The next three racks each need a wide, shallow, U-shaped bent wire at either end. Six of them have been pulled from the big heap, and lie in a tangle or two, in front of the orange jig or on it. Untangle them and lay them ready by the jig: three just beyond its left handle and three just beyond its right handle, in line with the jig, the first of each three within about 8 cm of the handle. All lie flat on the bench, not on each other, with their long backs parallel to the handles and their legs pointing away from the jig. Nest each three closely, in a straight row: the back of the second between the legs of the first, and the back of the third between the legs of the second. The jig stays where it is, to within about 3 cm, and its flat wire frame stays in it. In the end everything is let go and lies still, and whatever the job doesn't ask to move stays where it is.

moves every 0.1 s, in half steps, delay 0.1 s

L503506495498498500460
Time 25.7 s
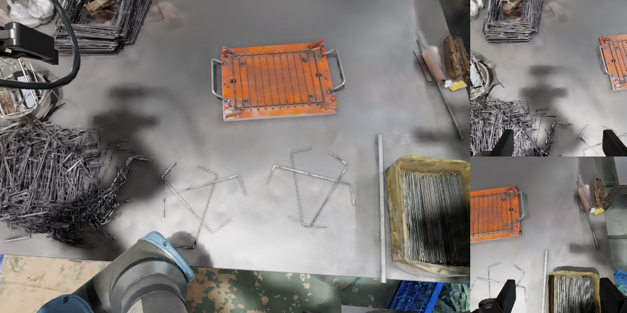C566 R595590317503588547600499495087 L425591328504589545600498496088

L507512493498496498460
L523540474491488495460
L535564461487480492460
L552594440480472489464
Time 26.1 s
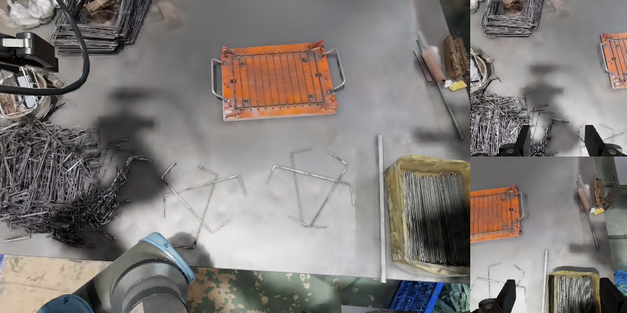C566 R595590317503588547600499495087 L429599323504592540600494505043

L559604433478468489475
L564612428478466489484
L562612428476464491500
L560612428478464491500
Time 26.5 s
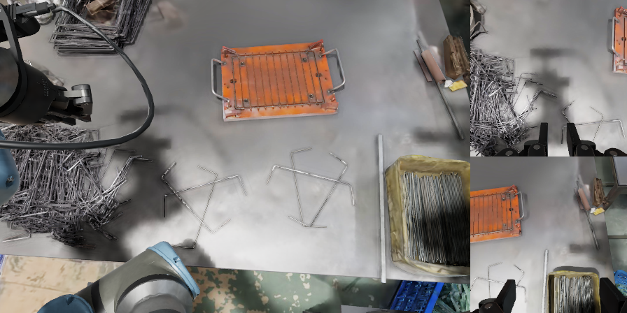C566 R595590317503588547600499495087 L439617312503596529597490524022

L562612428477464493500
L562612428479464493500
L562612428477462495500
L560610428477462497500
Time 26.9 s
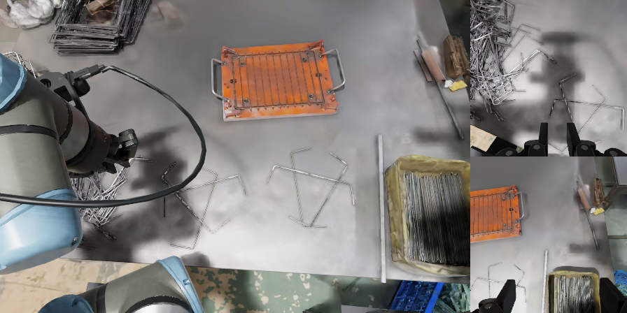C566 R595590317503588547600499495087 L450637299502599516588491547022

L562610428478462499500
L555600435480466499500
L550592442482470501500
L533558463488482500500
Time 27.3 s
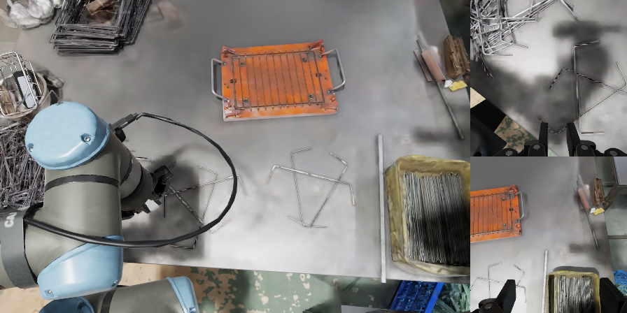C566 R595590317503588547600499495087 L461655287500600503575498566022

L521536479492490501500
L505510495
L504506497
hold
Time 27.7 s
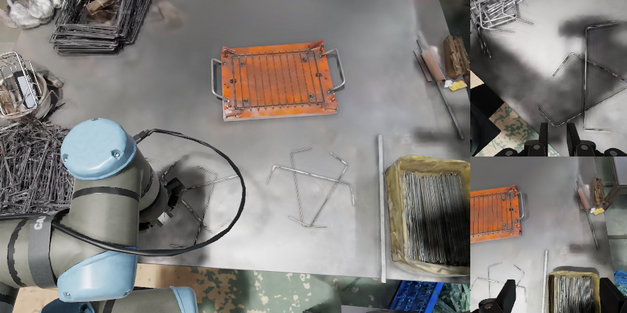C566 R595590317503588547600499495087 L463660284500600500572500569022

hold
L501512508
L502522516
L506546540
L510560557500498500500
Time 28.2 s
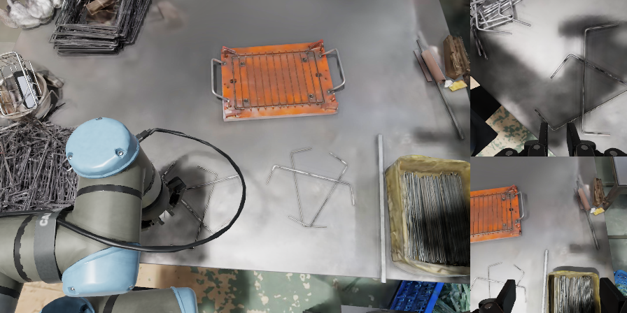C566 R595590317503588547600499495087 L464663287500600500572500569022

L514578571
L514580571
L510580553
L507574535
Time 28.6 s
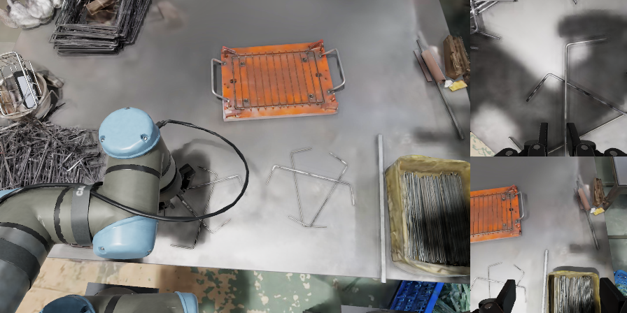C566 R595590317503588547600499495087 L466679300500600500572500570022

L504560514
L503550506
L500534500
L500526498
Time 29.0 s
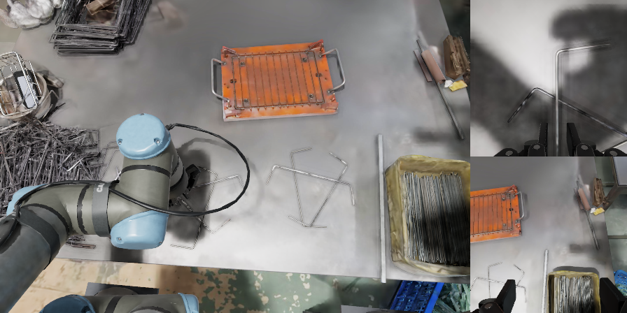C566 R595590317503588547600499495087 L466687301500600500572500570022

L500516500500498500494
L500512500500498500494
L500506500500498500494
hold
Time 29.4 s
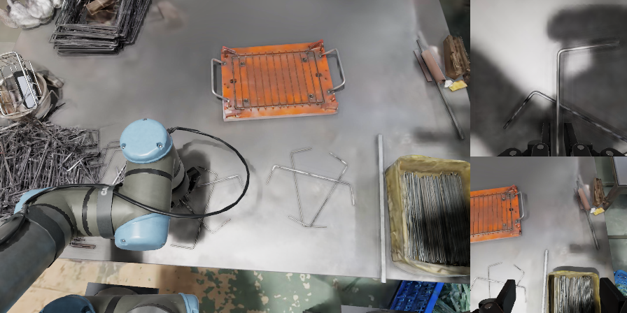C566 R595590317503588547600499495087 L466689301500600500571500570016

hold
hold
hold
L500500502500500500484
L500500502500500500484
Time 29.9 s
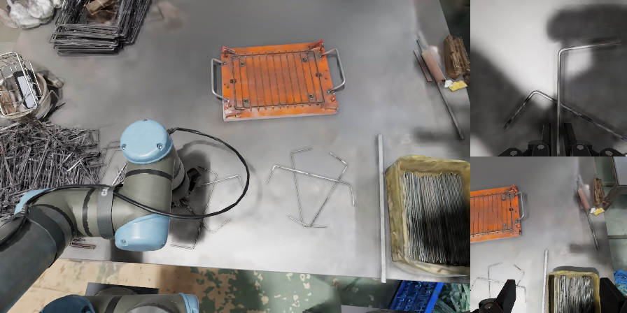C566 R595590317503588547600499495087 L466689301500600500571500570016

L500500502500500500484
hold
hold
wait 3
R496506501498504502460 L500492500
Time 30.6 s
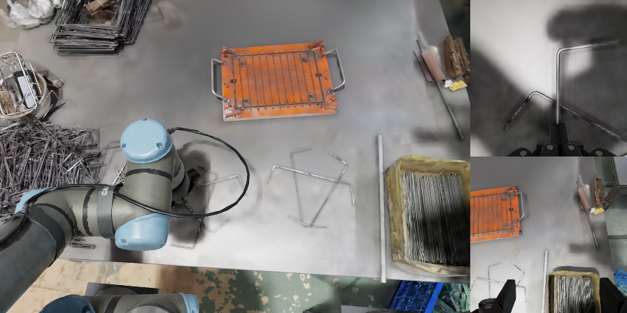C566 R595590317503588547600499495087 L466689301500600500571500570003

R490512503499508504460 L500484500
R467542511492526513460 L500446500
R448568520489542522460 L500418500
R427598527482564529467 L500390512502490500498
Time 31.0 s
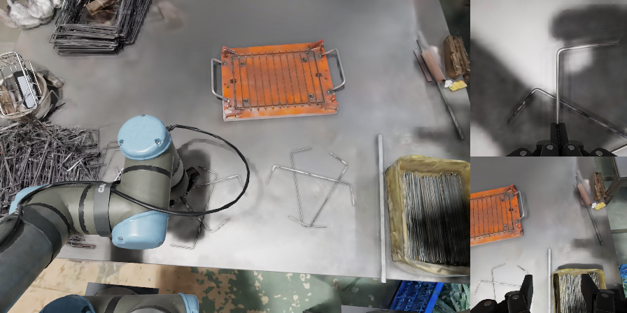C566 R590596319503590543598506481044 L466681301500600500571500570003

R420608530482572531478 L501388522500480500498
R412616531478578531493 L503412560500450500498
R412616531480578529500 L503440587500426500498
R411616529479580525500 L503478615500402500498
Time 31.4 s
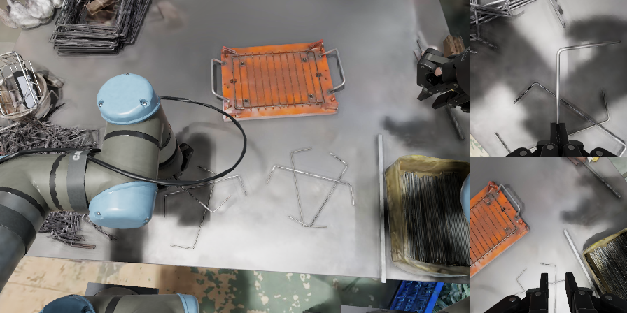C566 R575616324502595530576518438022 L466665310500600500550500586003

R411616529479580523500 L502490625500394500498
R411616529479582519500 L503502631500388498498
R412616531478582517500 L505502631500388500498
R412616531478582513500 L505500629500388500498
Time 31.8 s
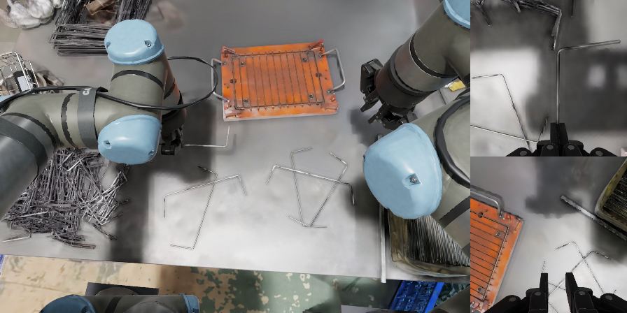C566 R559637330502599516533515407022 L467663333500600500484500599003

R412616531477582511500 L503500631500388500498
R419606526479574507500 L501500629500388500498
R427592525482568505500 L503502631500390500498
R454560517488544502500 L503502629500390500498
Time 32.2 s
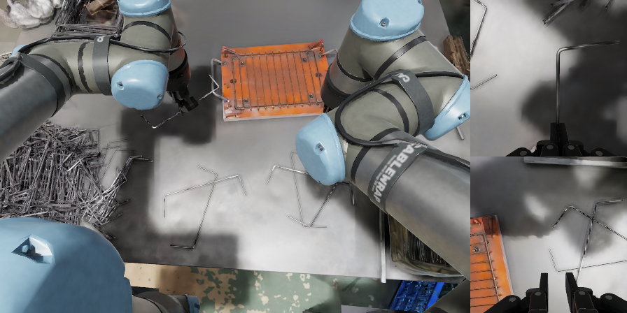C566 R545656335501600503486503401022 L467663357500600500424500565003

R471534510494526501500 L503502629500390500498
R490510503498506500500 L503506615500400500498
R494504503 L503510605498410500498
L501512564498442500498
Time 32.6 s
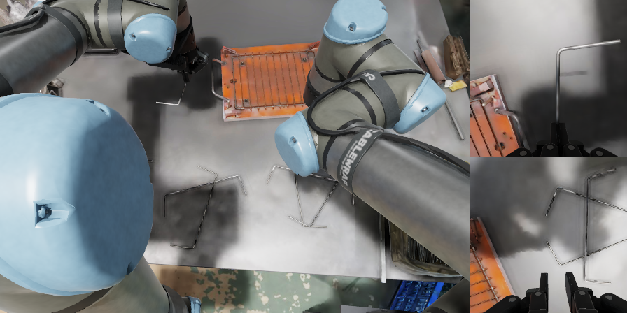C566 R541660336500600500475500403022 L468664381500600500400500502003

L500512540500466500498
L499508510500490500498
L501504506
hold
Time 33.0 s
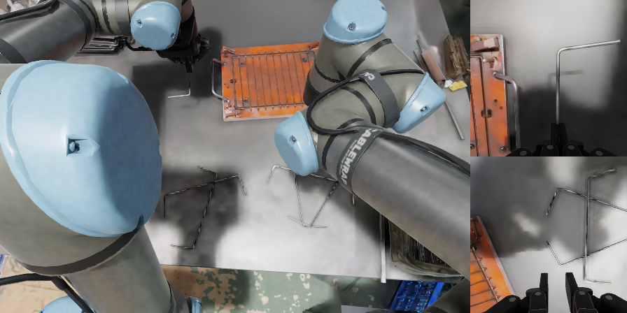C566 R541660336500600500475500403022 L468665384500600500400500492003

hold
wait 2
R503510492 L500514498500500498498
R506520483 L500524500
R512542458 L500546502501500494498
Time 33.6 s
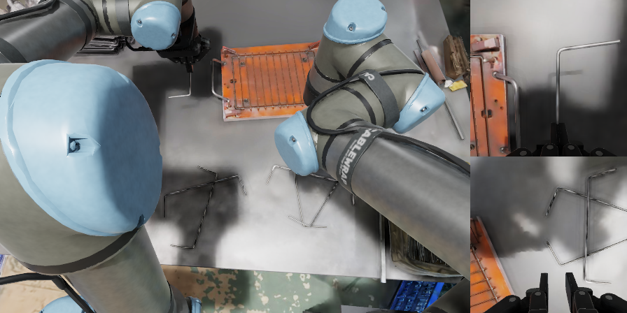C566 R542662335500600500475500403022 L468667384501600500400501492003

R516554441 L498560502503500492498
R520568426 L498570500503500492498
R520572428 L498570500501500494498
R514572445 L498558500
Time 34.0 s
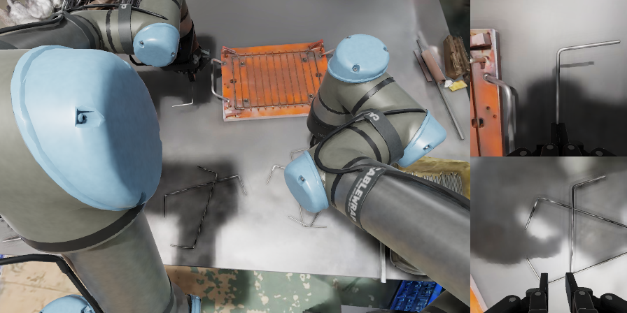C566 R545673323500600500475500403022 L468678384505600502400505492003

R511568462 L498550500
R504558483 L498534500
R503550492 L498528500
R500534500 L498516500
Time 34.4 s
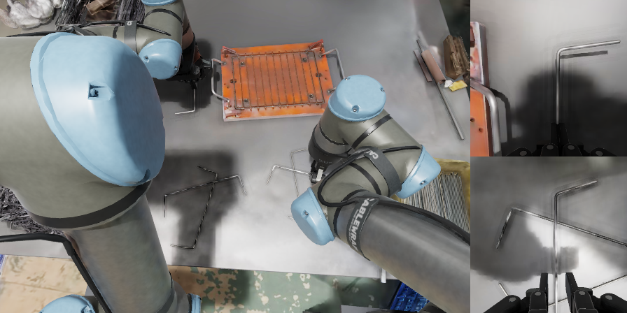C566 R546684319500600500475500403022 L468685384506600501400506492003

R502526500 L498512500
R502516498500500500494 L498506500
R502514498500500500494 L500504500
R500506498500500500494
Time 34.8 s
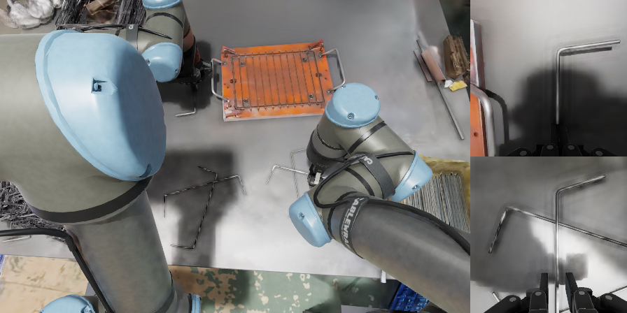C566 R546687319500600500475500403016 L468687384506600501400506492003

hold
hold
hold
R500500500500500500484 L498500500500500500514
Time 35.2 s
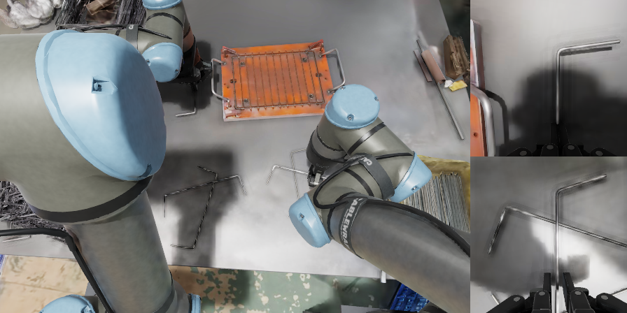C566 R546688319500600500475500403015 L468687384506600501400506492003

R502500500500500500484 L498500500500500500512
R502500500500500500486 L500500500500500500512
hold
hold
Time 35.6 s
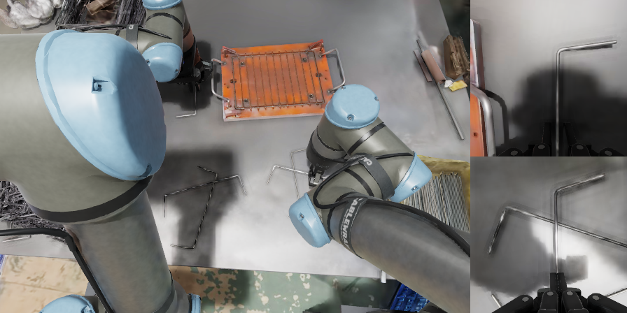C566 R546688319500600500475500403003 L468687384506600501400506492014

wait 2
R500492500 L500492500
R500484500 L500484500
R500448500 L500446500500500500508
R498416502 L498412502502500500508
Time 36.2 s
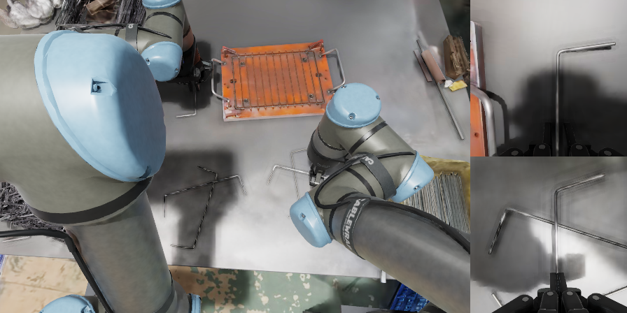C566 R547685318500600499475499403003 L468685384506600501400506492014

R502390514502492502497 L501384490502508500508
R507390523502486500497 L502384475502518500500
R527418557500460500497 L510408434502550502500
R539446583500442500497 L516436403505574503500
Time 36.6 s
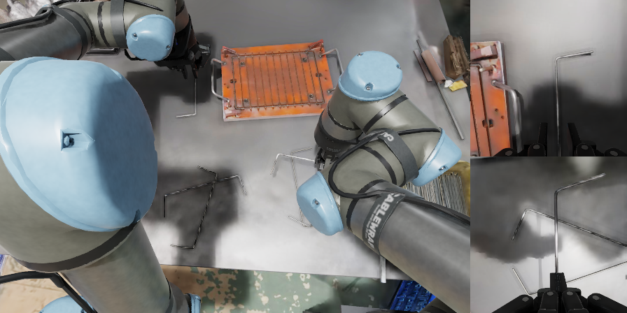C566 R548666322500600500484500401003 L469665380506600501400506503022

R555480611500422500497 L523472365505600505500
R556492617500418500497 L523486357505606505500
R561502624500414500497 L525498351503610506500
R561502624500414500497 L523496353503610506500
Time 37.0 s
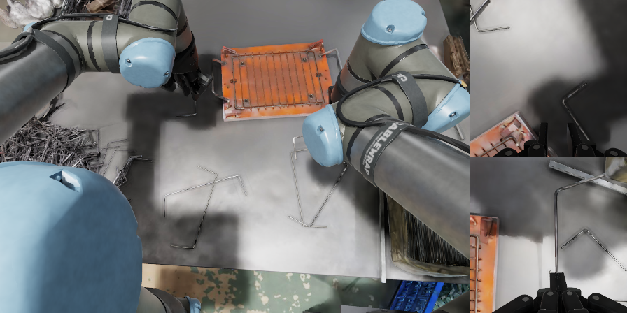C566 R558664343500600500534500406003 L473662354503600500422502563022

R561502624500414500497 L521496366501600506500
R558500623500412500497 L519496380501590504500
R558502623500412500497 L513498423501558504500
R560502623500414500497 L507498454500534502500
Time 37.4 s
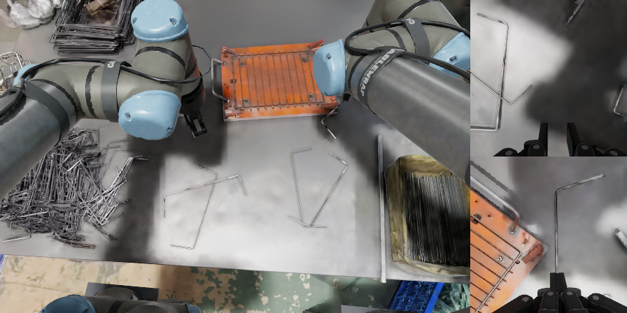C566 R570664368500600500582500443003 L477662332500600500469500595022

R560502623500414500497 L502498486500510502500
R560502623500414500497 L499498492
R555504611500422498497
R549508600500430498497
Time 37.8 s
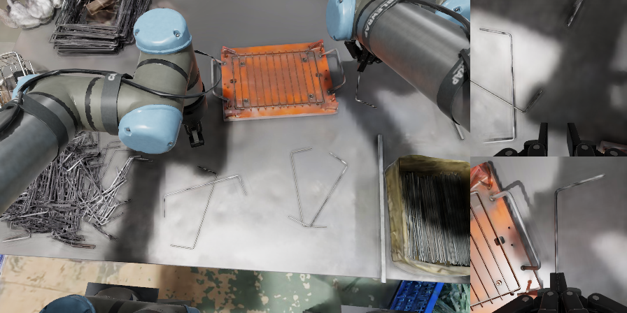C566 R581664389500600500600500491003 L477662331500600500472500596022

R532510564500454498497
R518510538500472500497
R506506511498492500497
R503502508
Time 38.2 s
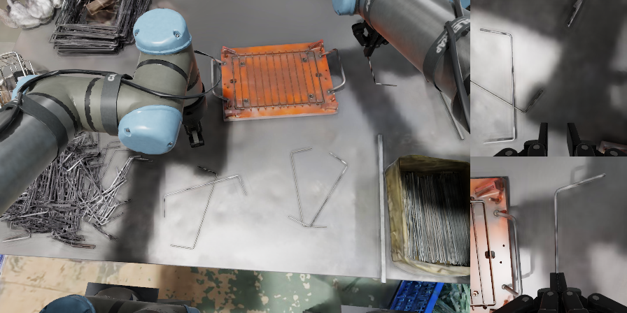C566 R584665396500600500600500508003 L477662331500600500472500596022

hold
hold
hold
R500514500 L501510492
R500524500502502498497 L501520482
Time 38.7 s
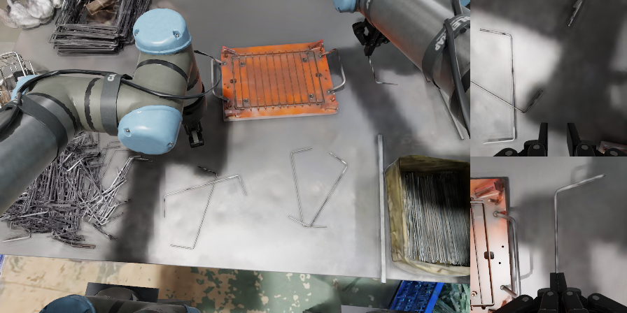C566 R584665396500600499600500508003 L477662331500600500472500596022

R500546500501502494497 L501540453
R500560500499502492497 L502552433
R500570500499500492497 L504568419
R500570500 L504572421
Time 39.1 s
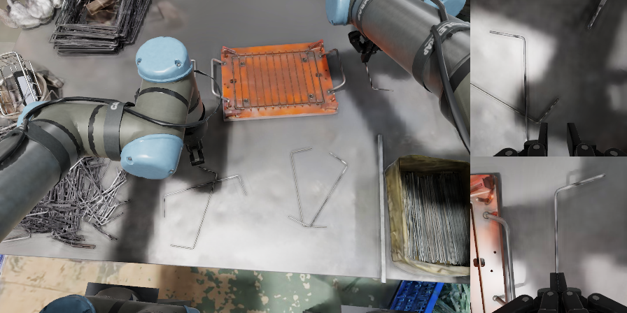C566 R584676396504600500600496507003 L477672318500600500472500596022

R500560498 L503572439
R498550498 L502568457
R498534498 L502556484
R498528500 L501548492
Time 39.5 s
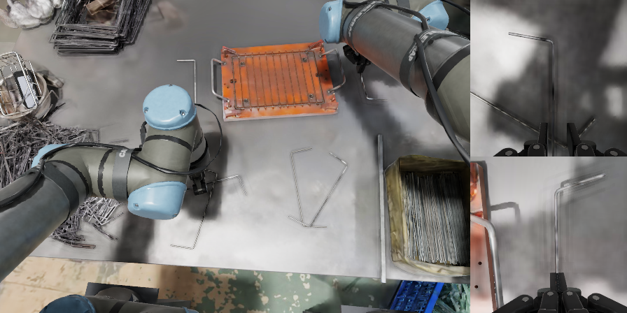C566 R584684396505600500600495507003 L477683311500600500472500596022

R500518500 L500532500
R500514500 L500526498
R500506500 L500516500
R500504500 L500514500
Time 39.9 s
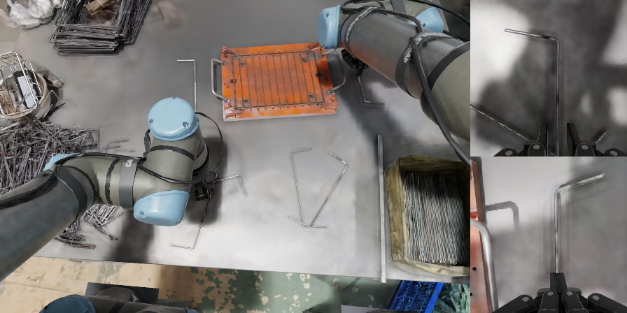C566 R584686396505600500600495507003 L477688311500600500472500596022

L500508500500500500494
L500506500500500500494
L500502500500500500494
hold
